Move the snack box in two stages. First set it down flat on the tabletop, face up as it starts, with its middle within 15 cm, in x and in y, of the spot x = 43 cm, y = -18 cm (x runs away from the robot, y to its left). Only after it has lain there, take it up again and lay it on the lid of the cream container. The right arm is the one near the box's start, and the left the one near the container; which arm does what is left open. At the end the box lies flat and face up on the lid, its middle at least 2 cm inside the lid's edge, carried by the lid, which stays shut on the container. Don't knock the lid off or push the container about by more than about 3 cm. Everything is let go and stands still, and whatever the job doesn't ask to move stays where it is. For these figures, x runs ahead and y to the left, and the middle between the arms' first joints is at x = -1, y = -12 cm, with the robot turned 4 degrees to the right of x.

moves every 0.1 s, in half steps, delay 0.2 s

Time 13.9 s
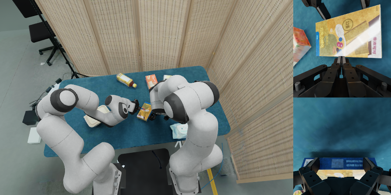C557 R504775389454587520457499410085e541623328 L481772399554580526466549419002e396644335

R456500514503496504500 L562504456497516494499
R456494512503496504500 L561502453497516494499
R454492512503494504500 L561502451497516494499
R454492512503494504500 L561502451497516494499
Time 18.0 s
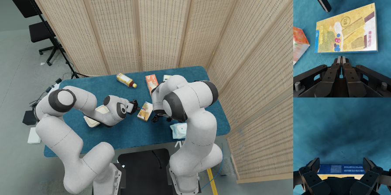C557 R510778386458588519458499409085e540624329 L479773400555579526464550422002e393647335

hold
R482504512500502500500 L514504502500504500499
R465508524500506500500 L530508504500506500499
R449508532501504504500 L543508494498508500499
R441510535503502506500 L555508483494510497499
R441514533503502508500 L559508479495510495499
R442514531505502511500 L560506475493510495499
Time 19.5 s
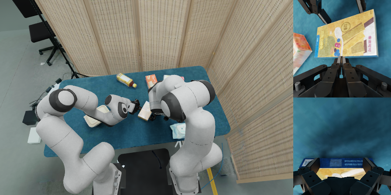C557 R505777390459589520455500411085e538624329 L482770400557578524461552424002e393645333

R313374484504494515500 L428420430486506496499
R293386475502494514500 L407434423486506498499
R282404472502492512500 L395452422486506498499
R278420471500492512500 L391464423488506496499
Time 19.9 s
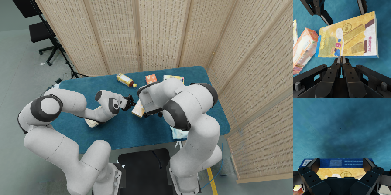C557 R495765390460589521455501411085e538620321 L472758401558577526463553424002e387637320

R277436477500494512500 L390474429491508495499
R281450482501496510500 L391478435491508495499
R282464486501496508500 L395486442493508493499
R285480490501498508500 L396490448493506493499
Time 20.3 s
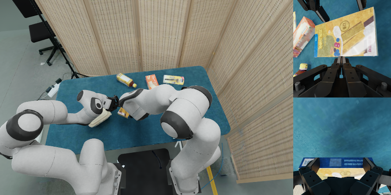C557 R466753384458588521458501409085e533618314 L443750394556579525464551422002e379632295

R287494493501498506500 L395494452493508491499
R291506497501500506500 L397496458493508489499
R304518503 L408502466494508487499
R318526505 L419510471494508487499
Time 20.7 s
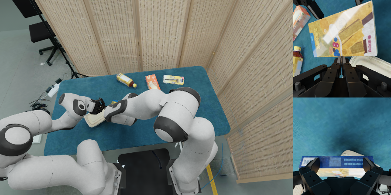C557 R440748379456588520459501409085e525621312 L417750388554580526464550421002e377631279

R347536512 L447520477494508485499
R369542515 L468526482494508485499
R400542521 L500526486494508485499
R422542524 L521526491494510485499
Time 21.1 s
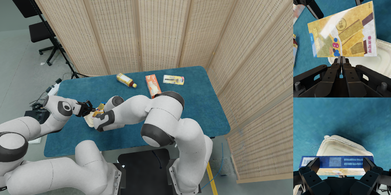C557 R419750375455587521459501409085e513627311 L396751384553581526464549421002e375633273

R444534527 L543520494494510485499
R456524529 L555514495492512487499
R462516527 L561510494492512487499
R462510525 L564508490492512487499
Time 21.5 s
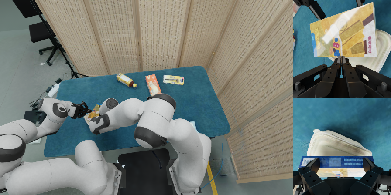C557 R412754375455587521459501409085e507631311 L389754384553580528465550421002e373636272

R461506523 L564510488490510487499
R461506523 L562510486490510487499
R461504523 L562510486490510487499
R461504523 L562510486490510487499
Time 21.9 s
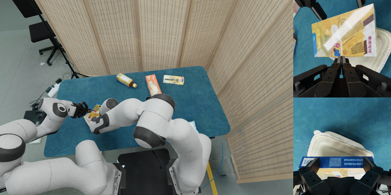C557 R412755375456587521459501409085e506632312 L389754384553580528465551421002e372636273

R458520527 L562522490490510487499
R456536531 L559532494490510487499
R456550531 L559542494490510487499
R456558531 L561548494492510487499
R458552531501498506500 L561542494492510487499
R457540533503498506500 L563536494494508487499
R455520535505498509500 L561528494493508489499
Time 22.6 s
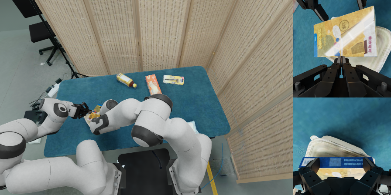C557 R412761375457588520458500409085e504635314 L389758384554580526464550421002e370638275

R453506534505498509500 L561522494493506489499
R456502531505498509500 L562520492493508489499
R456502531505498509500 L562518492493508489499
R456502529505498509500 L562518490493508489499
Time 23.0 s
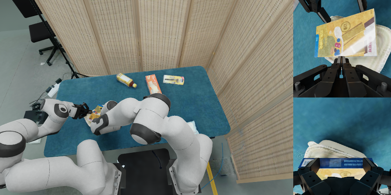C557 R412764375458588519459500409085e503637316 L389759385555580526464550421002e369639276

R456502529505498509500 L562518490493508489499
R456502529505498509500 L562518490493506489499
R456502529505498509500 L562518490493506489499
R469508524503498506500 L545520498495504493540
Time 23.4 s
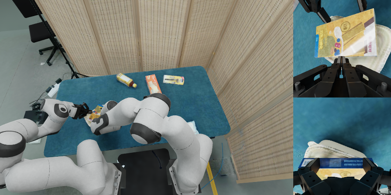C557 R412764375457588519459500409085e503637317 L389759385555580526464550421002e369639276

R482514518502498502500 L528520504497502496540
R496518514 L511512511498500498540
R509520507498498498500 L490504513498498500540
R522508503 L478492515498498500540
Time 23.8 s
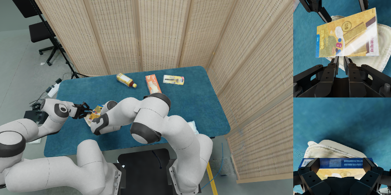C557 R412764375457588519459500409085e503637317 L389759386555579526464551422017e369640276

R534494498 L467480520498498500540
R545464494 L463452521496498499540
R552434491 L461426521496500499539
R550410490 L467406518496498499530
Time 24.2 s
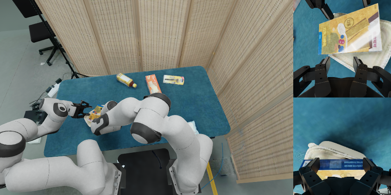C557 R413764375457588519459500409085e504636316 L386758387554579527464551422051e369640276

R546398486 L474396513494498499522
R541412481 L483412504492498499513
R537432481494500497500 L490432501492496499500
R532466484494500497500 L496460499492496499500
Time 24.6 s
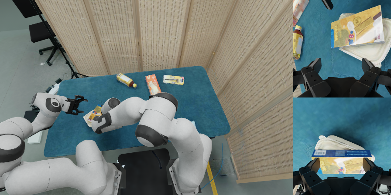C557 R416754376457588521459502409085e509630312 L382747390555579528464553423081e371638273

R528492487495500495500 L500480498492496499500
R523506491495500495500 L502492498490496499500
R521512495495500495500 L504496501490496499500
R517510496495500495500 L504496501492494499500
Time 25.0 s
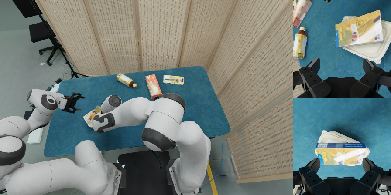C557 R418744374456587521459501409085e514625307 L380739390554579528463553424085e374634271

R516508498 L502494502492494499500
R514508498 L502494502492494499500
R514508498 L502496502492494499500
R514508498 L502496502492494499500
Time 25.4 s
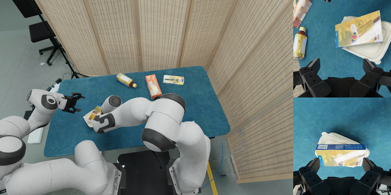C557 R418745374456588521459501409085e515625307 L380739390555579528463553424085e374634271

R514508498 L502496502492494499500
R514508498 L502496502492494499500
R512506500 L502496502492494499500
R508502499 L502496500492496499500
R504500499 L502496500494498499500
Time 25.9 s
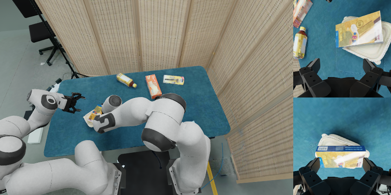C557 R419746373457588520459500409085e515625307 L380739390555579528464553423085e374634271

R502498498
L501498504
L501500504
L501500504
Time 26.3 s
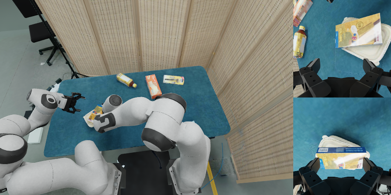C557 R420746374458589519459500409085e515624307 L381738390554579527465551421085e376633272

L501500504
L501500504
L501500504
L501500506
L501500506
L499500504
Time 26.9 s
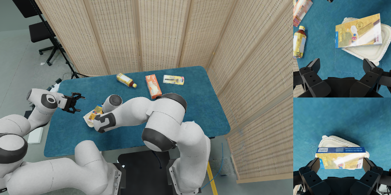C557 R420746373458589519459500409085e515624307 L381738390554579527465551421085e376633272

hold
hold
hold
hold
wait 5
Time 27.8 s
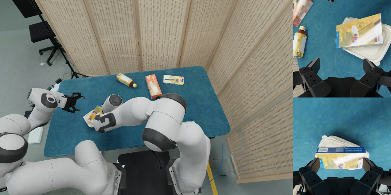C557 R420746373458589519459500409085e515624307 L381738390555579526465550421085e376633272

hold
hold
hold
hold
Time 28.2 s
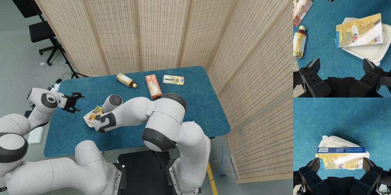C557 R420746373458589519459500409085e515624307 L381738390555579526465550421085e376633273

done
